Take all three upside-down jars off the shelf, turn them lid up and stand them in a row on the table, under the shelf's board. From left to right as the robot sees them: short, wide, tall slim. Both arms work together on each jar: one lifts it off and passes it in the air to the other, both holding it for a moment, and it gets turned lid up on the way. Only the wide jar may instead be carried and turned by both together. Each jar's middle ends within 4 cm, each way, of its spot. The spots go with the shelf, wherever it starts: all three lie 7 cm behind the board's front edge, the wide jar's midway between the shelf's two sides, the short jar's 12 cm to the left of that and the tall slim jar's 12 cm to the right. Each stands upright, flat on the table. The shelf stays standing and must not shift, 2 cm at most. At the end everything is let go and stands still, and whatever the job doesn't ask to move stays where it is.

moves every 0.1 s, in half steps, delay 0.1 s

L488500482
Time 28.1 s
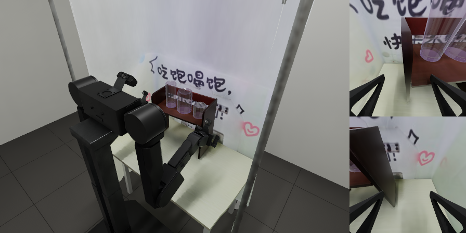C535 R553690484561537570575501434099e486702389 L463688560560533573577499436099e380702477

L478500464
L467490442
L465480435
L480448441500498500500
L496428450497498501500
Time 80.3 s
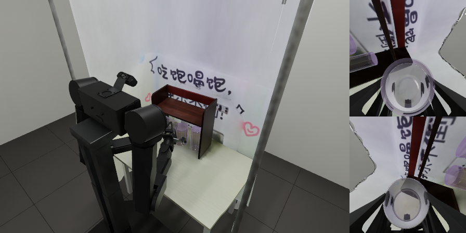C535 R496689504521466592525592529080e477702384 L490690510586466537476407471078e377702467

L500496500
L498494499
L498494499
L500494500
R494506484 L499496502
R492510468 L499496502
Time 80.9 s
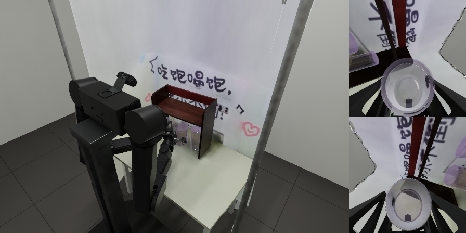C535 R496689504521466592525592529090e476702383 L491690510586466537476407471078e377702467

R487524444 L497500501501500503490
R490530428 L497504503502498505490
R498520451 L497500503
R512514453 L492510508505496509490
R523506442 L487522510508494517490
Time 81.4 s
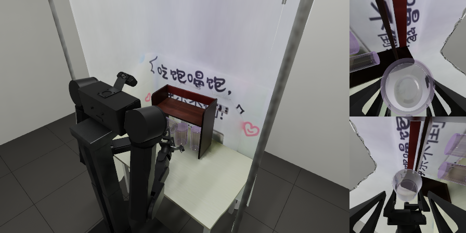C535 R493695492521467592524593528090e475699373 L491691510587468537479407470078e377702467

R523512447 L484518512505494513490
R529514449 L477528518509490519490
R538502453 L474538524514486528490
R530502465 L466548527514486532490
R512504481 L466548527514486532490
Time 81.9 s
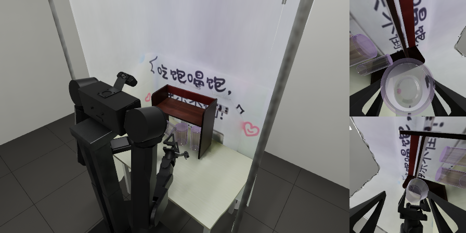C535 R500696481522466592524593529090e479696365 L488700513589483542500407462078e374702466

L467546529514486532490
R498496499 L471544527514486532490
R498496499 L468546528516486533490
R498496499 L469546526514486532490
R498496499 L473546527514486532490
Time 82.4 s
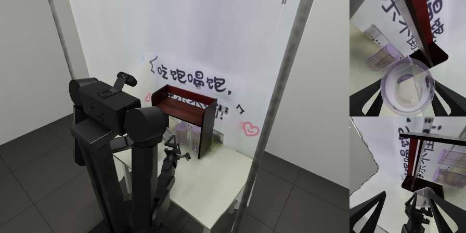C535 R501697480521467592525593528090e480695363 L483713519586504551532418453078e371701465

L475542526514488532490
L482542525514488532490
L488542523514486532490
L494544519512486532490
L504542517511488531490
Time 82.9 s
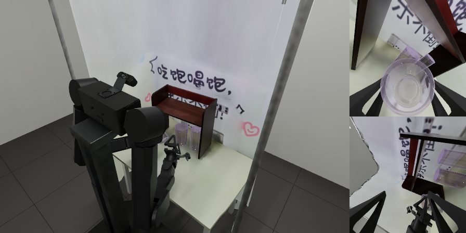C535 R501697480522467592525593528090e480695363 L476724526574521564561440449078e371701464

L509540515511490531490
L506540516512488532490
L504544515512488532490
L508546512510490533490
L511542520510490533490
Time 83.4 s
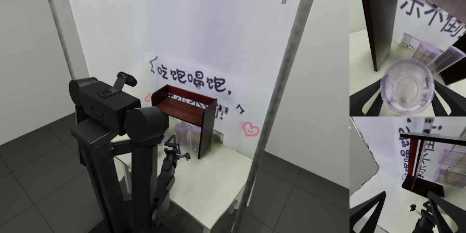C535 R501696480522467592525593528090e480695363 L474734531558532575581467452078e379703466

L514540528511490529490
L525534544508492526490
L531532555507492525490
L526516544506494516490
L531512544502498510490e541498551
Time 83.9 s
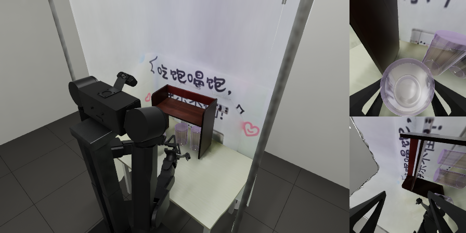C535 R501696480522467592525593528090e480695363 L477741542542537583590492457078e390704473

L530514552502498510490e542494558
L528516556504498511490
L524508561503496508490
L518516549499498506490
L512518542
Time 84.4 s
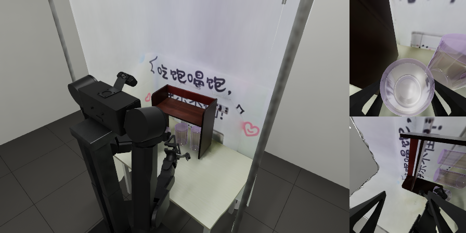C535 R501696480522467592525593528090e480695363 L484742553539536585591499458078e400703483

L506514540
L504514535
L505514528
L500512520
L498512514e507492523
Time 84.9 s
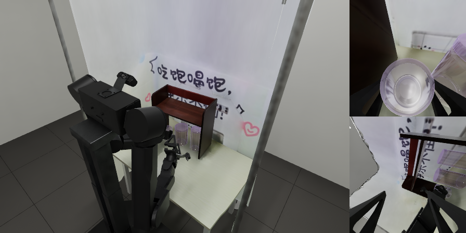C535 R501696480522467592525593528090e480695363 L487744560539537585591500458078e405701489

L499514513e507492523
L507512514
L497510516
L495514511
L494516508
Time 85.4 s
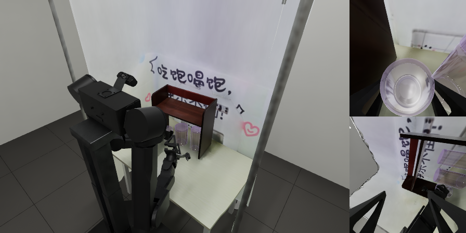C535 R501696480522467592525593528090e480695363 L488746561538537585591499459078e407700492

L494514508
L497508507
L498504505
L498504505
L498504505
L498504505
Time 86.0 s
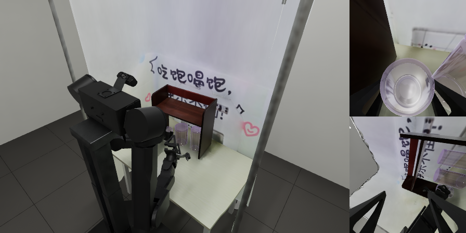C535 R501696480522467592525593528090e480695363 L488748562539537584591500458078e407700492

L496504505
L497504503
L497504501
L497504501
hold
hold
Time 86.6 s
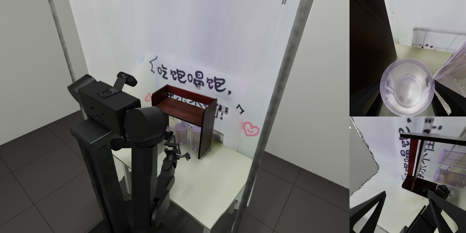C535 R501696480522467592525593528090e480695363 L488748562538537585591500459078e407700493

hold
hold
L498500499500500500514
L500500500500500500510
L501500498500500500509
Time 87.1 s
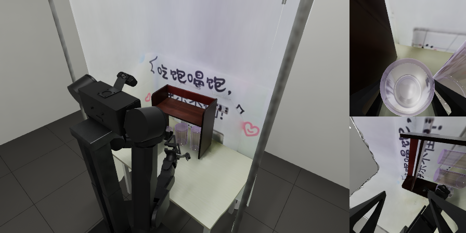C535 R501696480522467592525593528090e480695363 L487748562538537585591500459083e407700493

hold
L497494488
L492494479
L489490460
L481492448
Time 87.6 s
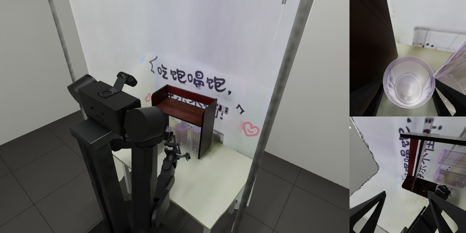C535 R501696480522467592525593528090e480695363 L486749561537538585592499460087e406700491

L479484434
L479476428
L491476450505504498500
L492474457e471504485
L489472460e471502487
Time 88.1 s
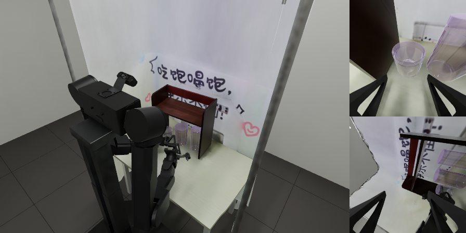C535 R501696480522467592525593528090e480695363 L479748547536540585592500461087e398703481

L493468456504506495500
L486486457
L488484467
L494478478
L497480481
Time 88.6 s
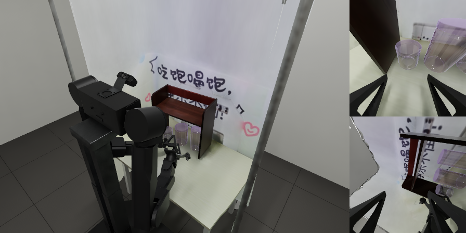C535 R501696480522467592525593528090e480695363 L477745539537539584592499461087e393704477

L495484481
L495486481
L495486481
L496486483
L498486484e489498504
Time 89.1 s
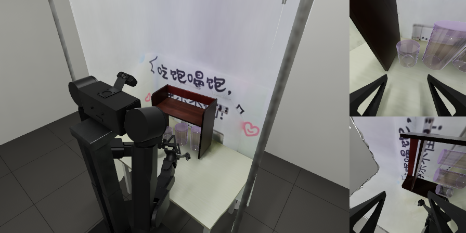C535 R501696480522467592525593528090e480695363 L475744536537539584592498461087e391704475

L499488488e492498508
L502488495
L502492496
L502492496
L502492496
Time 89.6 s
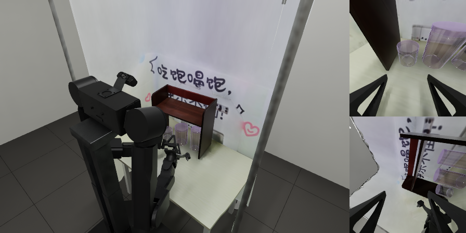C535 R501696480522467592525593528090e480695363 L475743535537538585592500460087e389704475

L501494498
hold
hold
hold
hold
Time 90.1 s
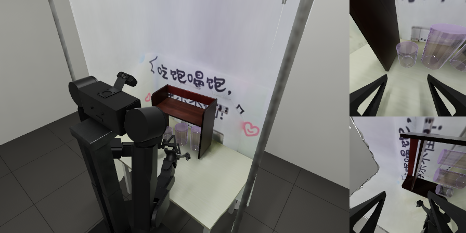C535 R501696480522467592525593528090e480695363 L475742534538537585591500459087e389704476

hold
hold
hold
hold
hold
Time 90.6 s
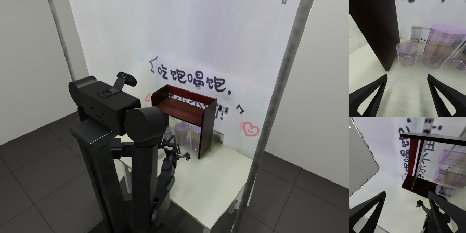C535 R501696480522467592525593528090e480695363 L475742534538537585591500459087e389704476

hold
hold
hold
hold
hold
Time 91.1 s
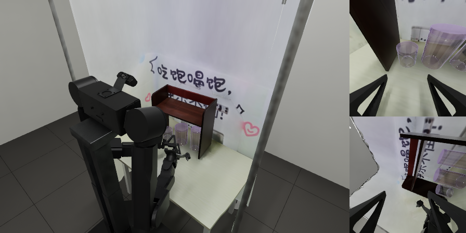C535 R501696480522467592525593528090e480695363 L475742534538537585591500459087e389704476

done
